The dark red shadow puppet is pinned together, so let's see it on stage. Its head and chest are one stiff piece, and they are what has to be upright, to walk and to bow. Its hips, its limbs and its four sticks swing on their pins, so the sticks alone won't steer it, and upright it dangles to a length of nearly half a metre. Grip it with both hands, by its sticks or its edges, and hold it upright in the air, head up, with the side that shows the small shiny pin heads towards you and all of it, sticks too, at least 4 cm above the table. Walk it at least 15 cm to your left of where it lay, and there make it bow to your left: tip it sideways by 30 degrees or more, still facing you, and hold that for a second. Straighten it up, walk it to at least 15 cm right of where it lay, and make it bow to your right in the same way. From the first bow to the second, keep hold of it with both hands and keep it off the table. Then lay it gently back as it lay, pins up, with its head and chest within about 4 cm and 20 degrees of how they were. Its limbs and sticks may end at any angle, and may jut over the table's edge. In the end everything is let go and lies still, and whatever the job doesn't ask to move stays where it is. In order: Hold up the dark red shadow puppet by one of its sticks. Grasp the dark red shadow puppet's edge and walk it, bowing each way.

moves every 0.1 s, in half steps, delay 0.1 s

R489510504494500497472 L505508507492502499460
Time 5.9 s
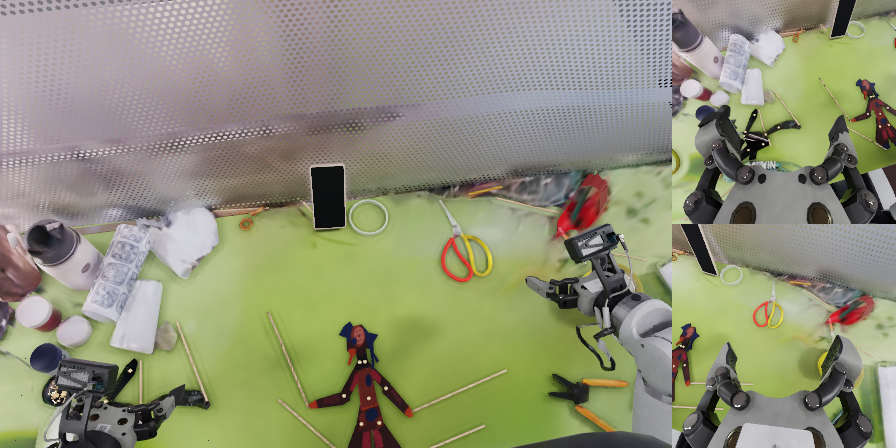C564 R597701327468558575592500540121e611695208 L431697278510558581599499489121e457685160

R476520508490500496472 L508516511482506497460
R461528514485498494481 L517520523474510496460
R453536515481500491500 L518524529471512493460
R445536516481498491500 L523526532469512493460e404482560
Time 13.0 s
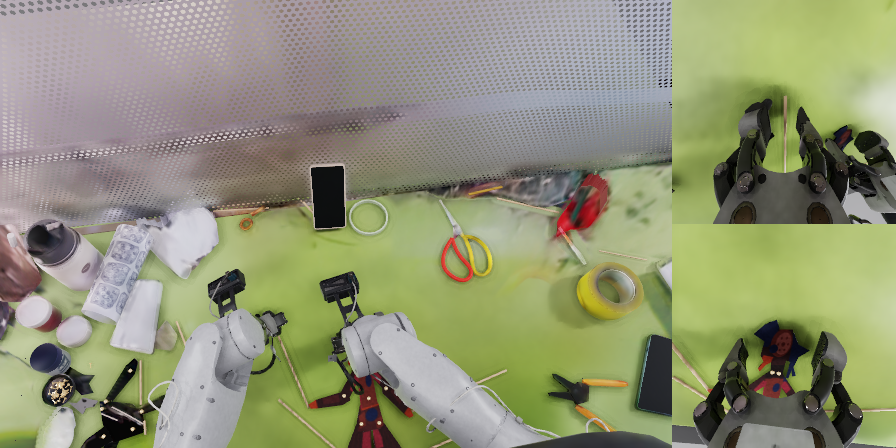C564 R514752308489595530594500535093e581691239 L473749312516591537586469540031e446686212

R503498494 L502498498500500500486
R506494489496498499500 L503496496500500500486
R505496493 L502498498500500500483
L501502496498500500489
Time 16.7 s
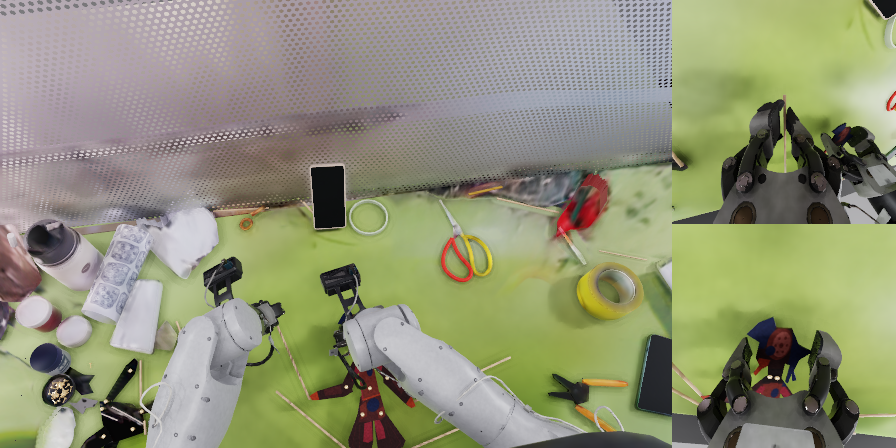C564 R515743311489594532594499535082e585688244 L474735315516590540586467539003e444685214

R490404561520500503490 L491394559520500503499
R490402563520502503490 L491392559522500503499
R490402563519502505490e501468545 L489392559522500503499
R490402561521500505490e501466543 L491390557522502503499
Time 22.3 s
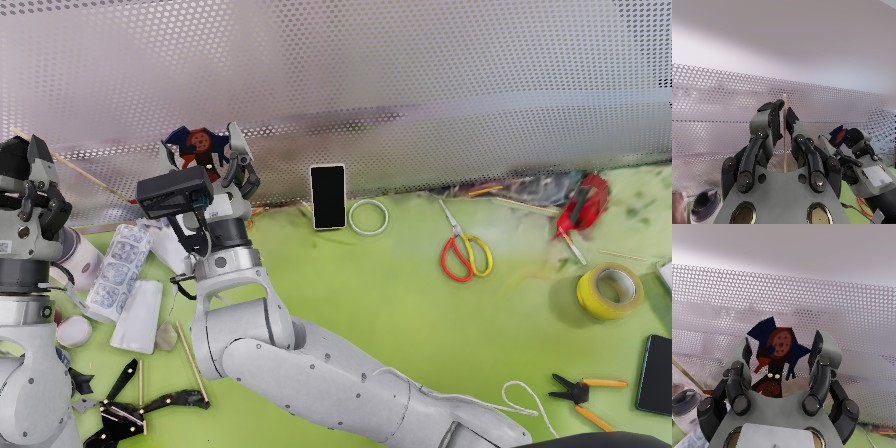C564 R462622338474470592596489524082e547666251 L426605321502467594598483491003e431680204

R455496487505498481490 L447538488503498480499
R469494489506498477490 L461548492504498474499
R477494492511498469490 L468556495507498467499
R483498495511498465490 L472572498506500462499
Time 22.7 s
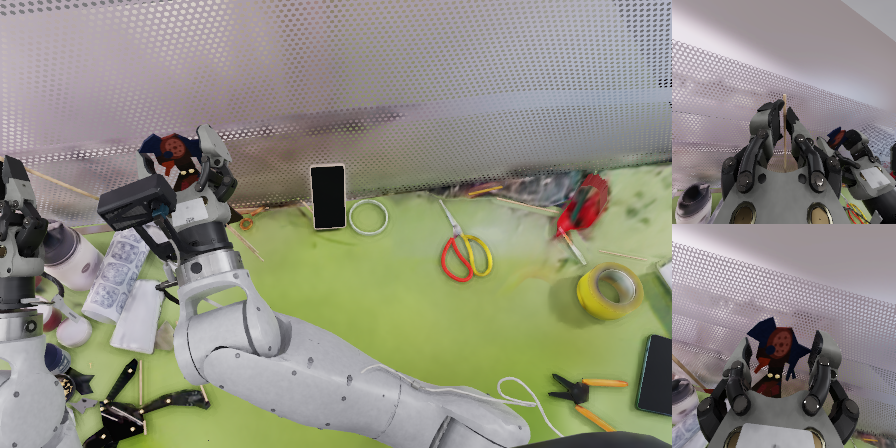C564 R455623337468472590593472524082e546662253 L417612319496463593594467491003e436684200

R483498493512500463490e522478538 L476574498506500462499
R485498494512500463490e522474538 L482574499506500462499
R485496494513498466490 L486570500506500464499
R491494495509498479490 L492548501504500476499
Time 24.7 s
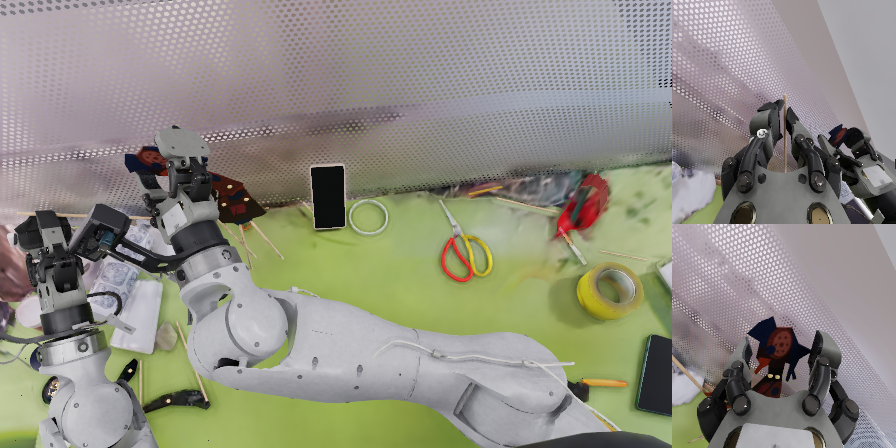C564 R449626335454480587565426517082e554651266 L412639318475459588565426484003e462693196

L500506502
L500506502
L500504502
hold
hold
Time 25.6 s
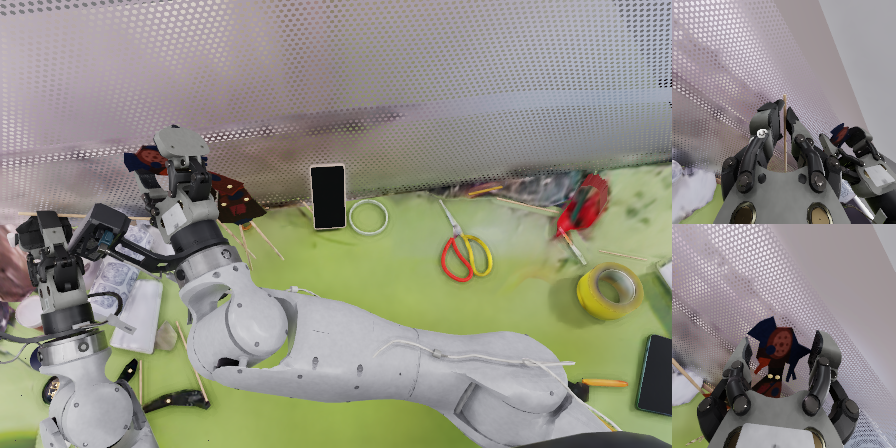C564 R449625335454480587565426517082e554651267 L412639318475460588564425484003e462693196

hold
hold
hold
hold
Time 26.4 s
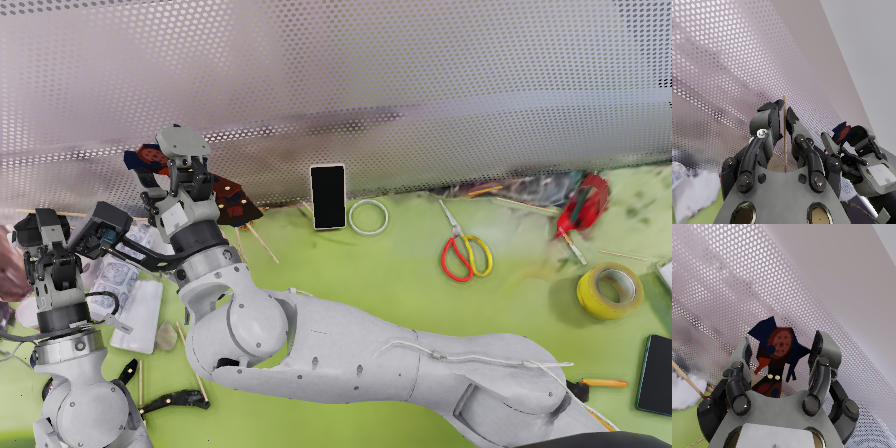C564 R449624335456478587570431518082e553652266 L412637318478460589569429486003e459692197

R512496504491500533490 L504428499494500536499
R513496506488500537490 L506426499494500538499
R515498506488500537490 L512426500492500539499
R516500504488500537490 L516426500492500539499
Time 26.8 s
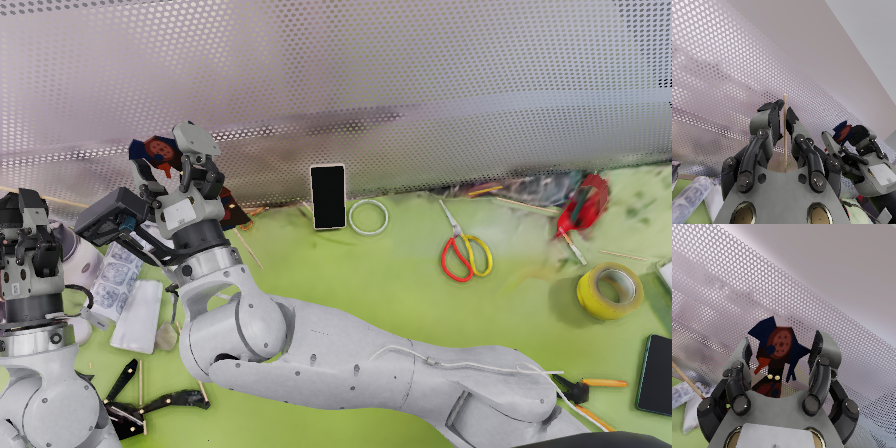C564 R452622336461473588585451522082e551655263 L413625319487462591584447489003e448690198

R517502507488502537490 L522428501492500537499
R519502507488502537490 L530430505494500538499
R535504511489502531490 L545440509495500534499
R548508514490502525490 L559450513496502528499
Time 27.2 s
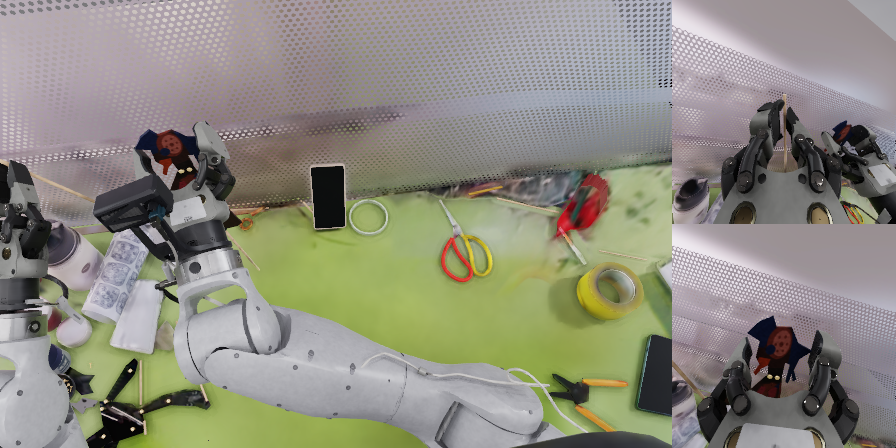C564 R455620336468469590593474524082e549658259 L417614320496465594594467492003e437685201

R550504514495502521490 L561460513496504524499
R558504517496504514490e522540487 L564474516498504516499
R570506519497506506490e532544489 L570484519499504508499e512500530
R578510522497506504490 L576492520501504504499e521504532
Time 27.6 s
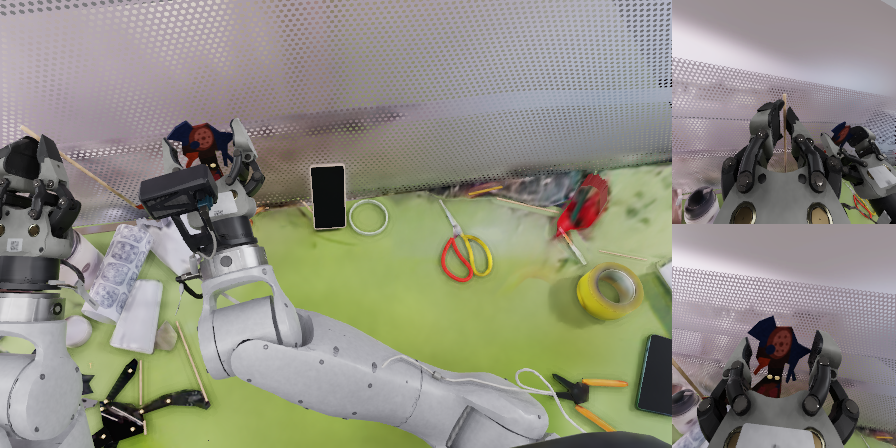C564 R466620339474469591596488524082e553665257 L430606323502469595598482492003e433681206

R550510516 L549492512
R550506516 L549494512502504502499
R564506518498504500490 L560494515502504502499
R580504520500506500490e538536488 L576496520500506500499
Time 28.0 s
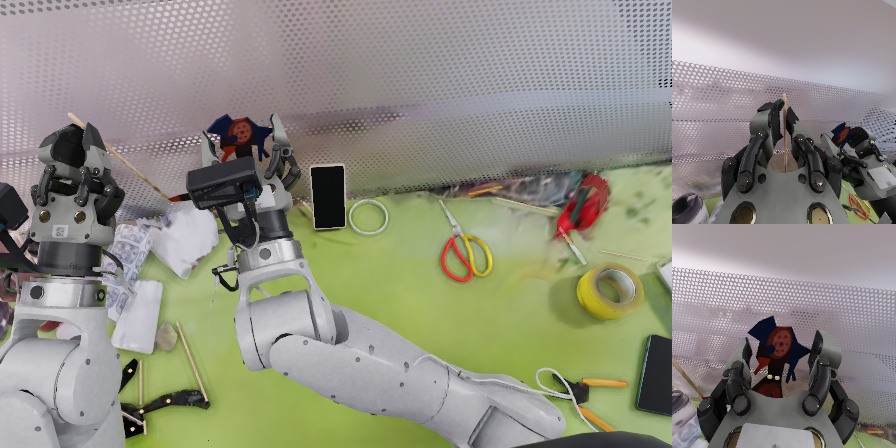C564 R477621341476469592597490522082e560671257 L441606327504469595598483490003e436682210

R552504514e517530480 L549494510
R554512516 L549494510
R566510520498504502490 L562494516502504502499
R579506522498508500490 L578496520502506502499
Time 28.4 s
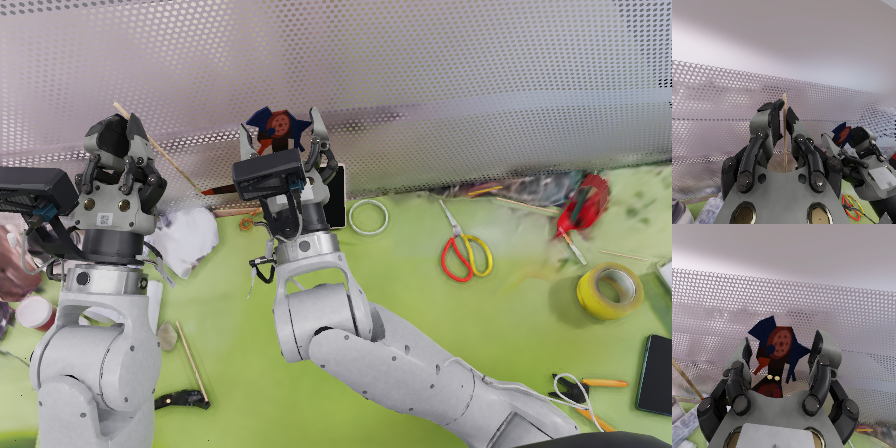C564 R488620344477469592597490520082e566676255 L452606330506469595598483488003e439682215

R552508516e518520487 L549496512
R554508516e517522482 L549494512502504500499
R568512521498504502490 L560494515
R581506523498506502490 L576494520502506500499
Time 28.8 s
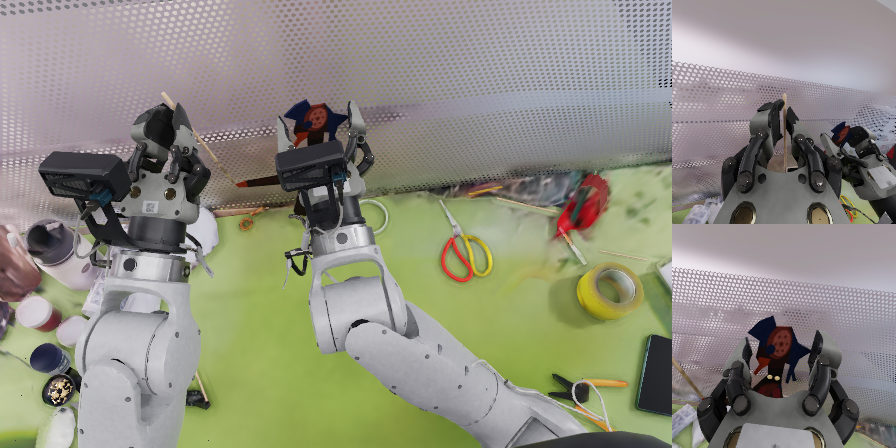C564 R499620346479469593598490518082e571679254 L463606334508469595598483486003e442682219

R554506516 L551496512
R554506518500506500490 L546496515502506500499e527500520
R565510522498508500490 L557494521502506500499e534498528
R579508524498510500490 L573496527502508500499
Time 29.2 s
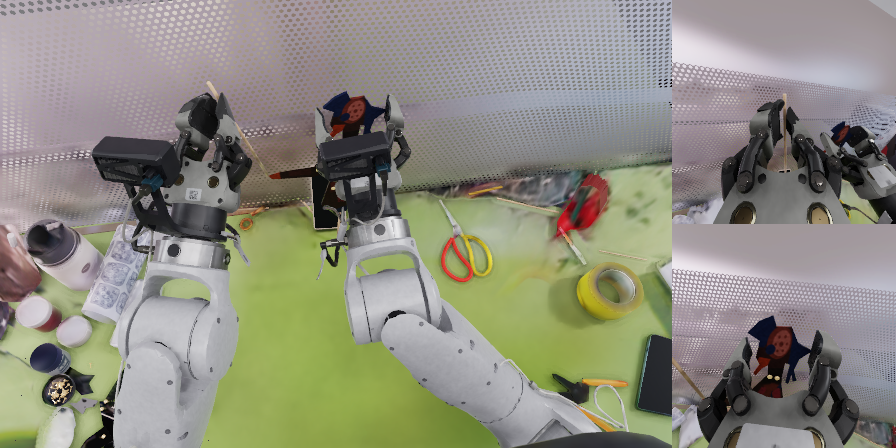C564 R511620349482469593598490516082e578681253 L474606337511469594597483483003e447681224

R554506516500508498490 L546494515
R552508518500508498490 L544494517500506502499
R565508522498508500490e522510491 L557494523502506502499
R579506526498510500490e526510490 L570496529502508500499
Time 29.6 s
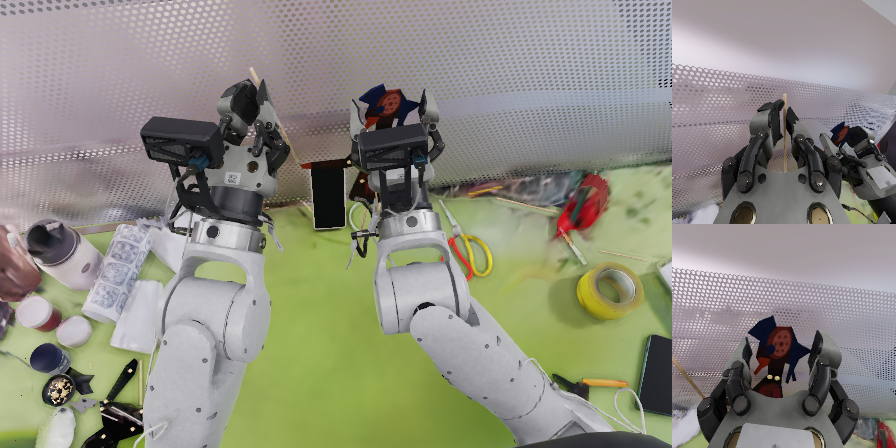C564 R520621352486469594599490512082e583682253 L483606341515469594596483479003e452680228

R554506518498508500490 L546496517500506500499
R552508518500508500490 L544494517500506500499
R567508523500508500490 L557494523502508500499
R581508525498510500490 L572498529502508500499
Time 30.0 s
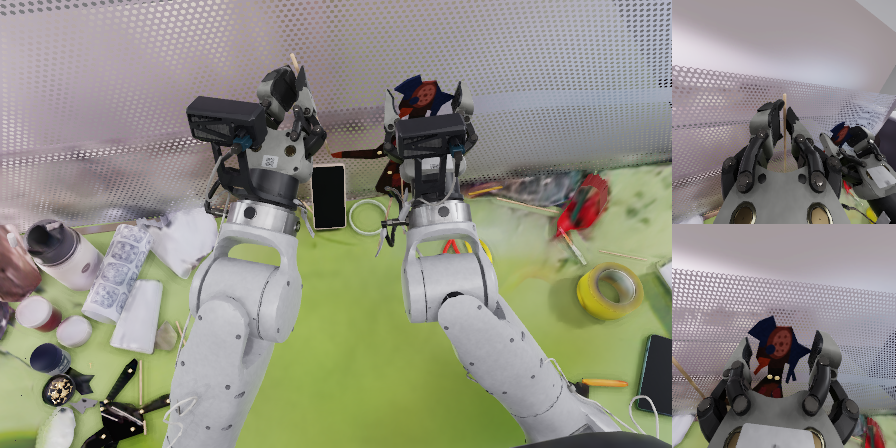C564 R531620355490469595599490508082e587684252 L494606346519469593595483475003e456678233

R554506516498508500490 L546496517
R552506516498508500490 L546494517502506500499
R564506520498508500490 L557494525502508500499
R577506524500510498490 L570496529500510502499
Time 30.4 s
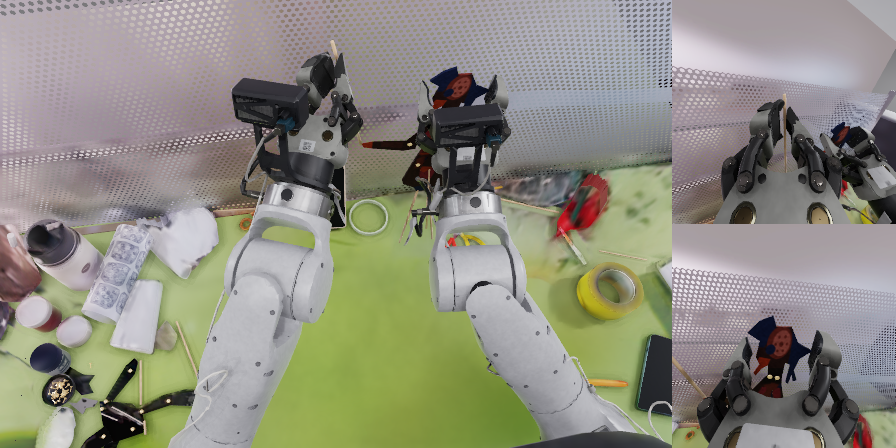C564 R544621359495470595600491502082e592684251 L506606352523468592594483470003e462675238

R552506516500508498490 L546496517e532490515
R552506514499508508490 L545490513501504504499e528486516
R564506518499508518490 L556484519503506509499
R562506516499508518490 L554480516503506509499
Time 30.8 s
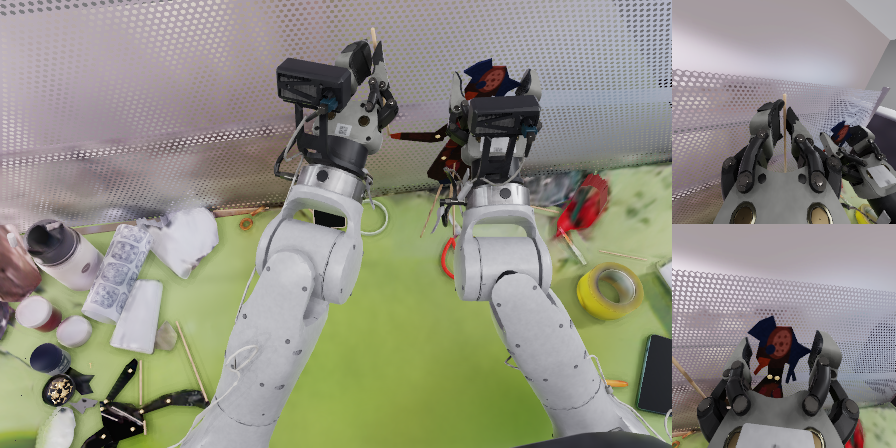C564 R555620362500469595600494498082e595684251 L517605356528469591593485466003e468672242

R541508510498504524490 L537474508502502512499
R530508505499502534490 L528470500501500518499
R524510502500502538490 L527466496503500519499
R522512503500502538490 L525468496503502519499
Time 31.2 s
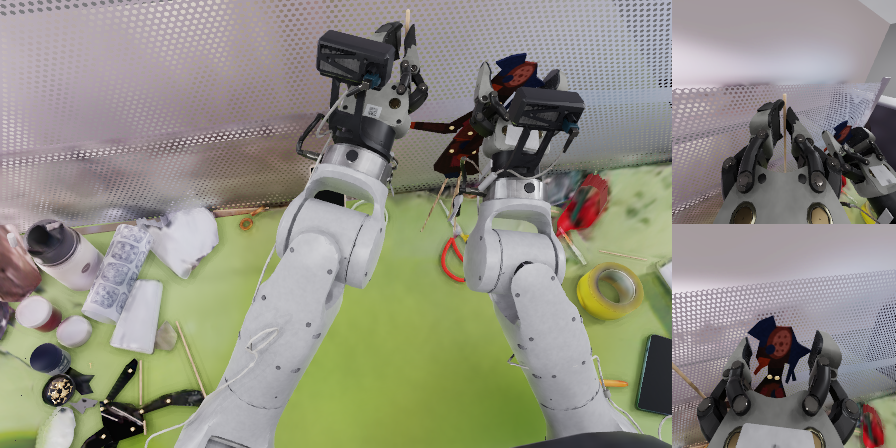C564 R562620363508469595599514496082e592686249 L525601358532472590593494465003e469666247

R522514503500502538490 L527472498503502521499
R520516503498502536490 L523470497503500519499
R514514502499500522490 L517480497502500512499
R512514502499500518490e462504486 L512484498502500510499
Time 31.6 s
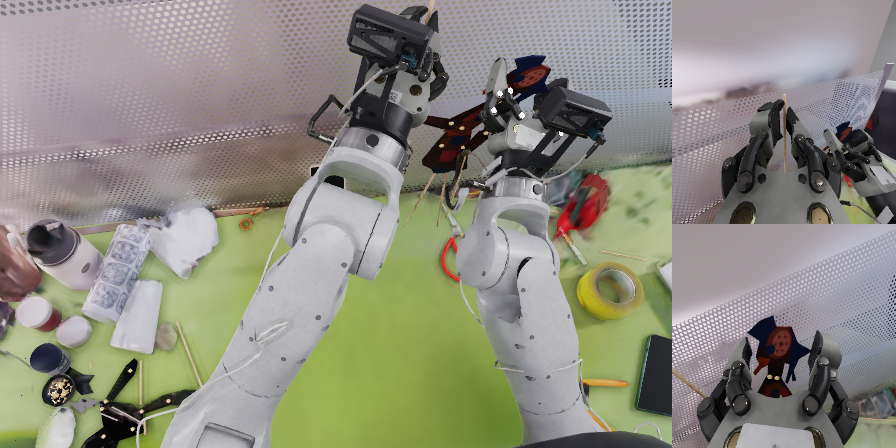C564 R566621363516471594592538497082e583687246 L529596358536476590593506464003e469661251

R512512502499502520490e458502485 L514486498502500512499
R510512502499502520490 L514486498502500510499
R508512503498500516490 L510488500501500508499
R508512503498500510490 L506492499501500506499
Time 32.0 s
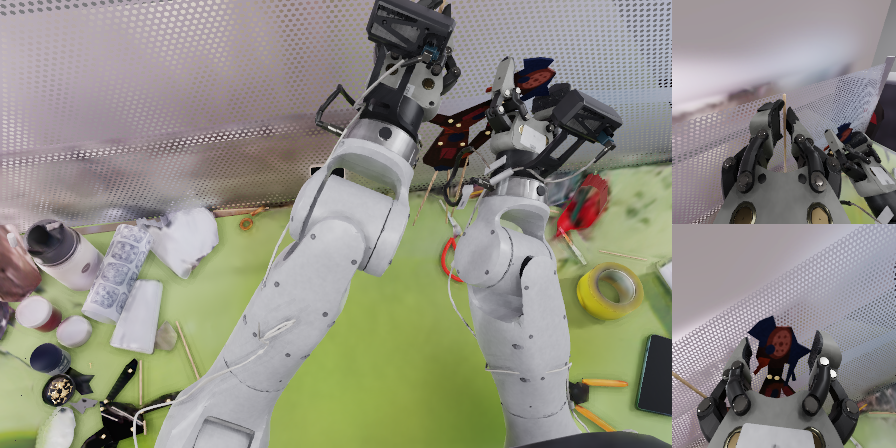C564 R567622363519473594587550497082e577688244 L532594357538478590593512464003e469658253

R506510503498502510490 L509490497501500506499
R508510503498502512490 L510492500501500506499
R508510503498500514490 L510490498503500507499
R508510501498500512490 L510492498503500507499
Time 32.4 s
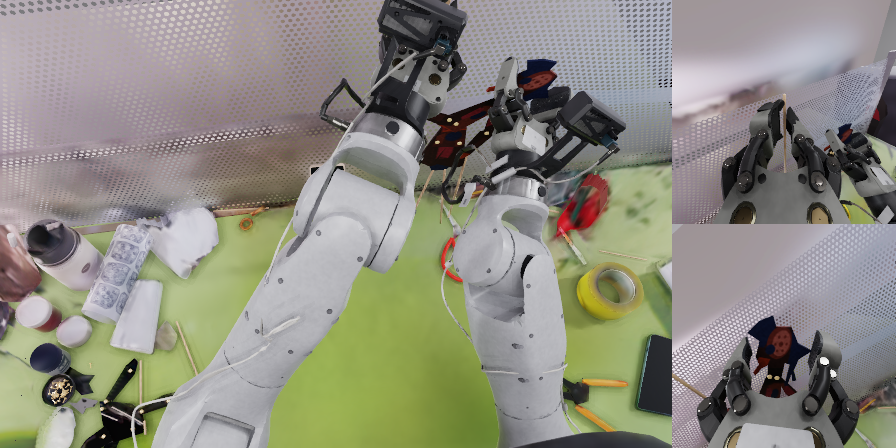C564 R568623363521474594583556497082e575687244 L533593358538479590592516464003e469656254

R506508501 L506494499
R504508501 L502496498
R504506503
R504506503
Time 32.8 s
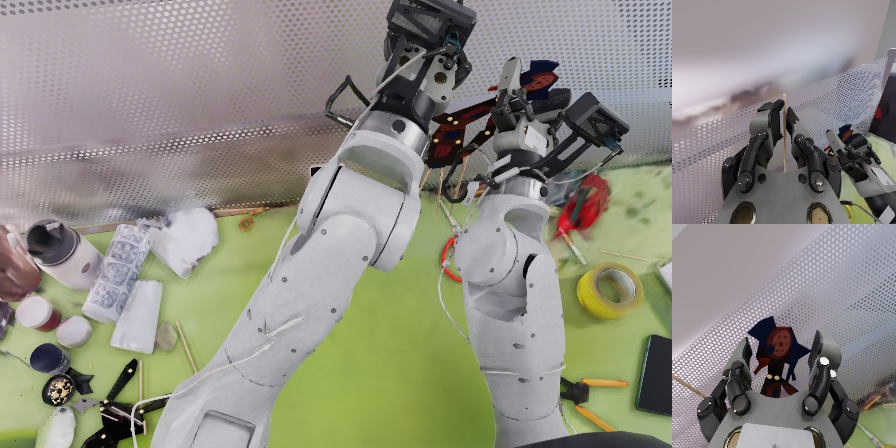C564 R568623363522475594580559497082e573687243 L535592357539479590592518464003e469655254

R504504503
R502504502
R502504502
R502504500
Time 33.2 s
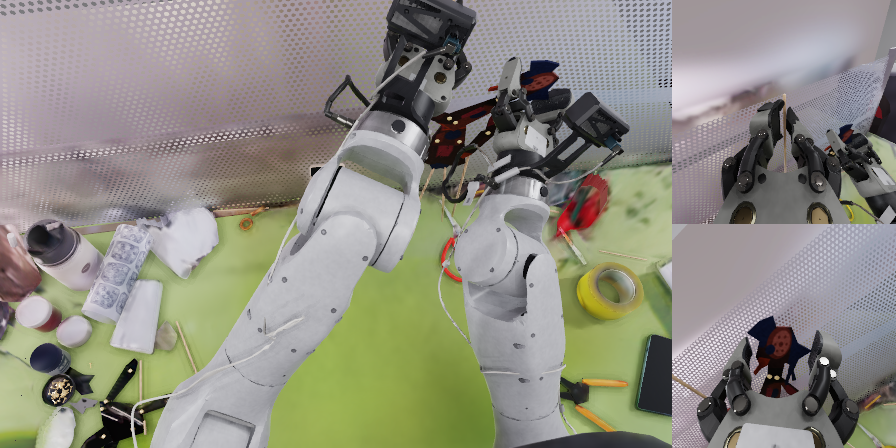C564 R569623363522475594580559497082e573687243 L534592357539479590592518465003e469655254

R502504500
hold
hold
hold
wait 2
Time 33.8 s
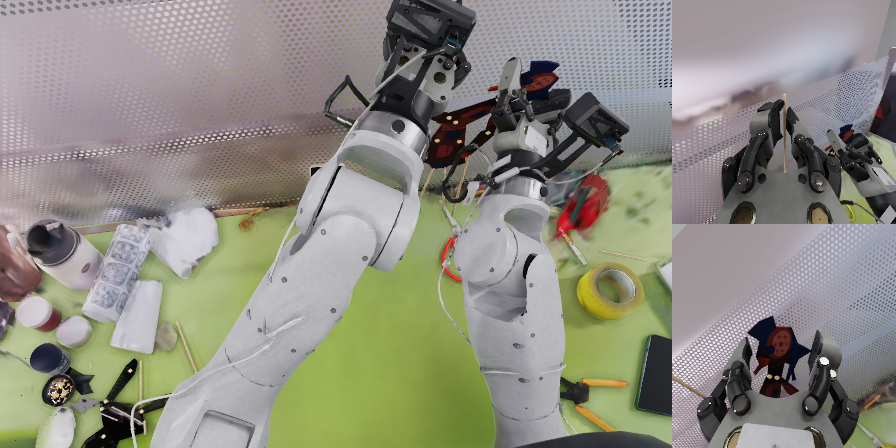C564 R569624363522476594580559497082e573687243 L534592357539479590592518465003e469655254

hold
hold
hold
hold
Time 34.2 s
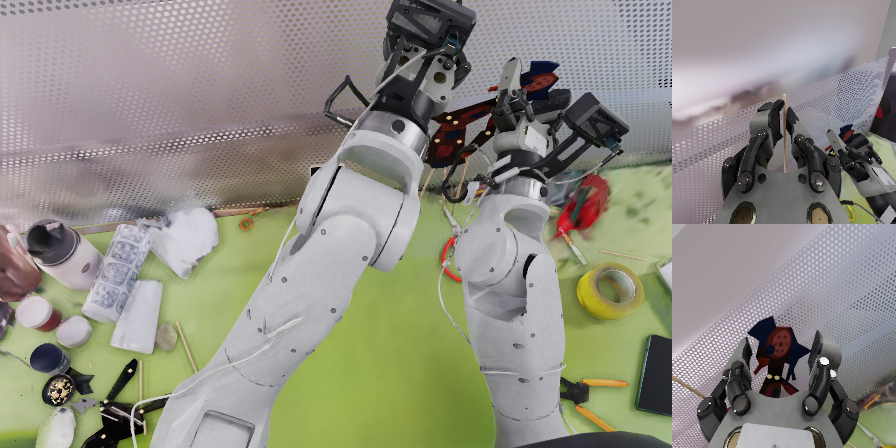C564 R569624363522476594580559497082e573687243 L534592357539479590592518465003e469655255

R491504505494500499490 L490500511492500501499
R480506509486500500490 L481500521486500500499
R459508514478496497490 L463500533480498499499
R445510516472494496490 L451510541474496500499
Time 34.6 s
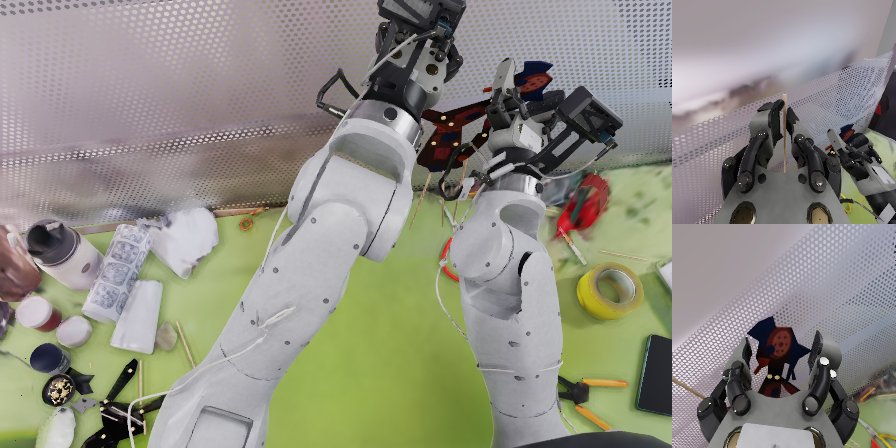C564 R566625364522483596581559492082e572686245 L532593361538486591592516464003e468652256

R439514515473492492490e472474526 L443516540472494498499
R439514515475490490490e467474519 L442520536472492498499
R450516510481492495490 L453520527480492497499
R452516509483490493490 L454522521482492497499
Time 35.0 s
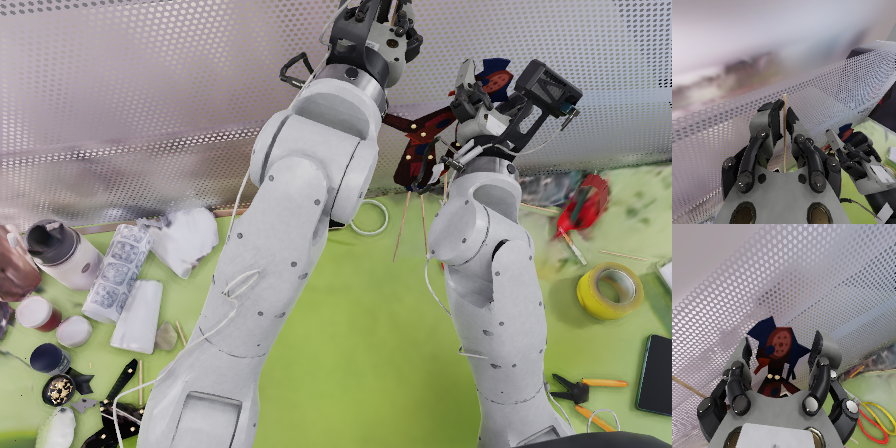C564 R555630367517501599584552485082e568681250 L521598368534504594593508465003e467647258

R446524508479488489490 L448536520478492497499
R452520507484490487490 L449530518481492495499
R455520505486488488490e483486507 L449534516483492493499
R453526505482486485490e483486507 L447542514481490493499
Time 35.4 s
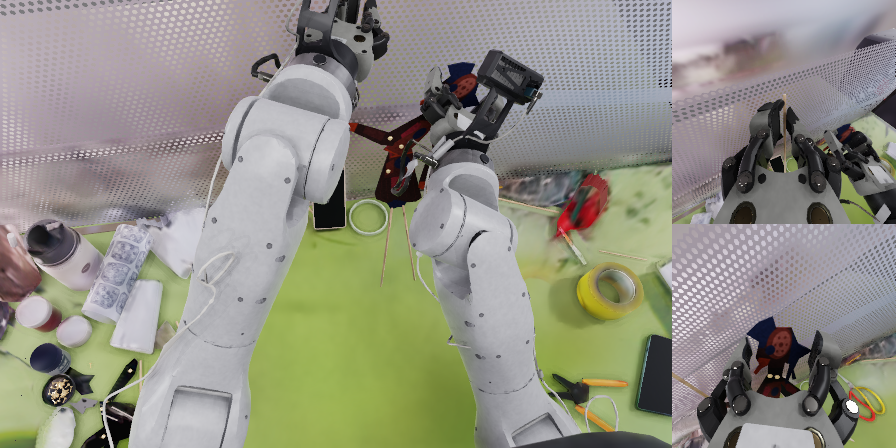C564 R546635368510513599589544485082e567678253 L512604371530516594595502470003e465645259

R453528503481488489490 L450544512481490493499
R453528501486486488490 L452546509483490493499
R449534500484484485490 L448552506481490493499
R456532499486486488490 L451552505481490495499
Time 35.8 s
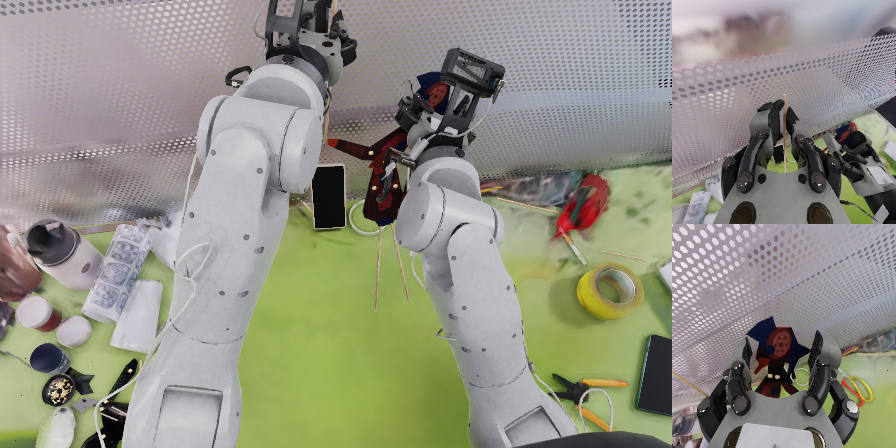C564 R537642369503526597593535488082e565676255 L502613373524527593597495476003e463646258

R458532498486484488490 L451552501483490495499
R454538495484482487490 L452556497483488495499
R458536496485484490490 L456556495483488493499
R460534494487484490490 L459554492483488495499
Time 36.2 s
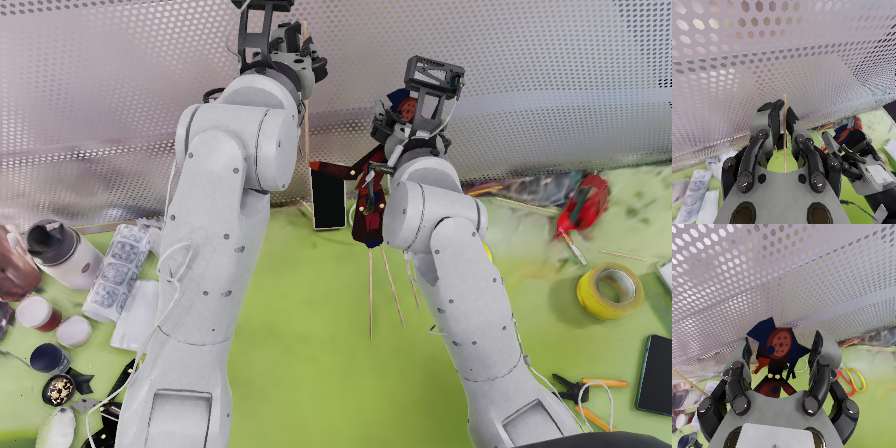C564 R528651368495537593596526495082e565674256 L493624373518538591598489485003e460648257

R459540490487480490490e518496513 L457558489483486495499
R461542488487482490490e522496514 L457558489484488496499
R470540487488484488490 L460564486484488496499
R468542485488482488490 L460566482483486493499
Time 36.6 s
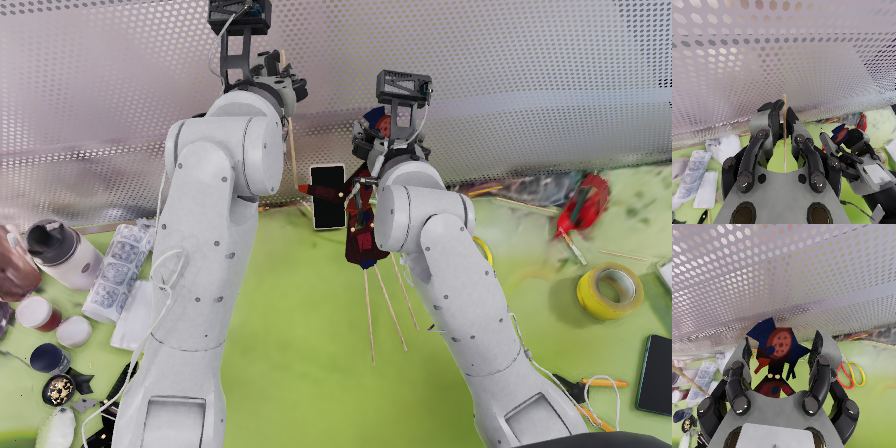C564 R521660366486548587598520504082e567674258 L485635371512548587599485494003e458651255

R468544483488482488490 L463568480483488493499
R481524489493488493490 L476542488488492496499
R482528487493488495490 L478544484488492496499
R479538481489486492490 L473556478486490496499
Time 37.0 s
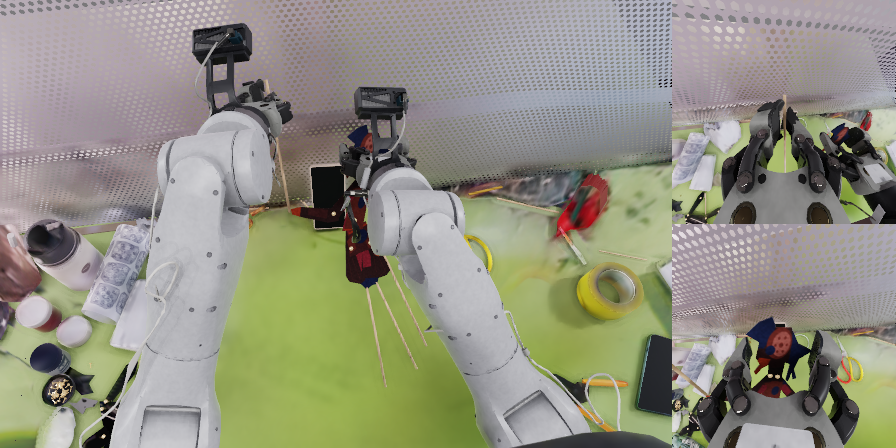C564 R516668363481555581598515513082e568674258 L479645367508555583598481503003e456655253

R475552476487484490490e516502504 L468574473483488495499
R484530485493490495490e517500507 L478546484490492496499
R490528484493490493490 L485546481490492496499
R487536478491488493490 L482556473487490494499
